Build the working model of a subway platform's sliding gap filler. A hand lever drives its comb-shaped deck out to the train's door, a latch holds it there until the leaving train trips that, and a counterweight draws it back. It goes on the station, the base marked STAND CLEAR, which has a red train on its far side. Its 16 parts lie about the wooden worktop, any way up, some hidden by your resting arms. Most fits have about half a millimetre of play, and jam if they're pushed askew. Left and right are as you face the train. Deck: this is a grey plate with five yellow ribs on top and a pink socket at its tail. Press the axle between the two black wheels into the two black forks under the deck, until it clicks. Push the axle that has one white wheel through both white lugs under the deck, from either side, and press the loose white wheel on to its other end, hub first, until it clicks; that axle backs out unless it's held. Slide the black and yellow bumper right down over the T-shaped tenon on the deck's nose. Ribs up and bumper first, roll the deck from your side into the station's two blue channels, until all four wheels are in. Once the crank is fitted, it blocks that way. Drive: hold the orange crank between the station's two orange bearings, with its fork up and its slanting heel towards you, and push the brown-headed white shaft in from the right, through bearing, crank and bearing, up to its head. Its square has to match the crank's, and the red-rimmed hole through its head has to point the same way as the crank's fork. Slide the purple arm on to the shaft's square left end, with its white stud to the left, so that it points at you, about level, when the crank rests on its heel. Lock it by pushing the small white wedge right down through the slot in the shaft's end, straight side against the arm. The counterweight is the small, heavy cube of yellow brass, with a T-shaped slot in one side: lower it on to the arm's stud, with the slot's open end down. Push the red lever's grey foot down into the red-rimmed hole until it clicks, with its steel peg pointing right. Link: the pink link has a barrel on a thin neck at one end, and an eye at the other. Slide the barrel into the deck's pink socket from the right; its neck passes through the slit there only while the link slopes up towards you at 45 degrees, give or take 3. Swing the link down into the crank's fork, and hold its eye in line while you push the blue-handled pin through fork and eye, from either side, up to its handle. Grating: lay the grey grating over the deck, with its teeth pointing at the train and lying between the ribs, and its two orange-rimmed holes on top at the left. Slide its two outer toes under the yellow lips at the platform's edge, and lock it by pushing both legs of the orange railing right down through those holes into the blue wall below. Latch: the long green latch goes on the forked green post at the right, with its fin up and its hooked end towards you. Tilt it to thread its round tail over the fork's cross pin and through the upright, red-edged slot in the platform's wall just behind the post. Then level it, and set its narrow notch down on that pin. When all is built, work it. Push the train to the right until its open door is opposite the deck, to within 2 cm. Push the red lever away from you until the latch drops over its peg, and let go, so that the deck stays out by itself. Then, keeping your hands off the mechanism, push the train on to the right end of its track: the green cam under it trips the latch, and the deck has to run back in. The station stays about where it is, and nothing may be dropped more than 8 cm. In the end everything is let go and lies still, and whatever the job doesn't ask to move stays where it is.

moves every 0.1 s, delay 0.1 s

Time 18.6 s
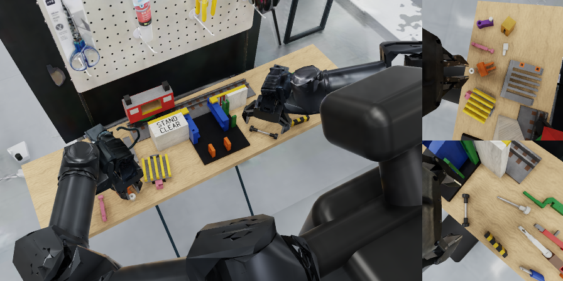C555 R542737430500600500594500465106e620654404 L446730372500600501577499564025e449656298

L501512497
L502511497
L501512498
L502513498
L502511498
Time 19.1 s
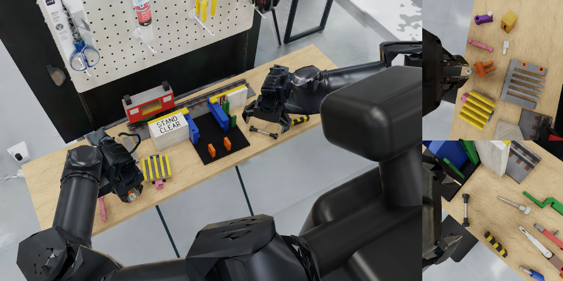C555 R542737430500600500594500465106e620654404 L446735372500600501577499564025e450657299

L502509498
L502509497
L502509498
L501509498
L501506498
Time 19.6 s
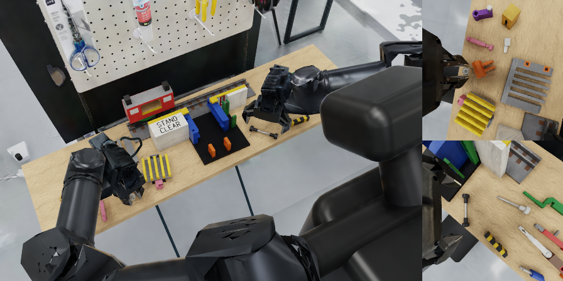C555 R542737430500600500594500465106e620654404 L446738371500600501577499564025e451658299

L501504498
L502503498
L502502498
L501502498
L501502499
L501501499
L501501499
L501501499
L501502499
L501502499
hold
L500501498
L500501498
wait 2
L500501499500500500474
